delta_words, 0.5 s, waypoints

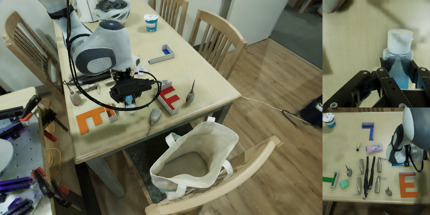R -137 572 483, 0 100 -1, -92 0 -39, 35. Camera 584, 0 78 63, 100 0 0

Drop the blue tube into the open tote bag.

R left 1 up 11 near 1 close 35
